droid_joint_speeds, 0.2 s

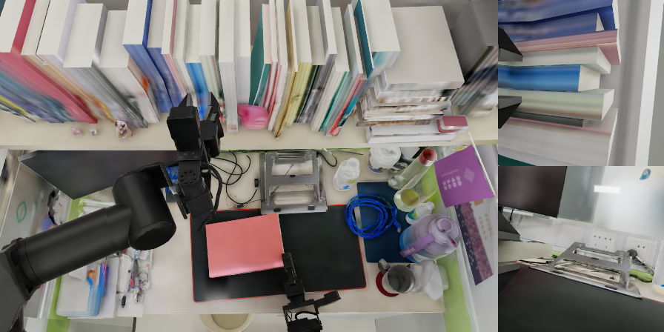R joints -3 -32 70 -94 -121 -56 30, 375 -124 55, 98 18 -2, 2 -21 -98, 23. L joints -136 39 -112 -113 131 -4 65, 581 88 644, 98 -1 -18, 0 -100 6, 36. Camera 145 5 1295, 41 -1 -91, -3 -100 0

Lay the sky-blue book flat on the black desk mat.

[0.00, 0.00, -0.01, 0.01, 0.00, 0.01, 0.00, 1.00, 0.00, 0.00, 0.00, 0.00, 0.00, 0.00, 0.00, 0.66]
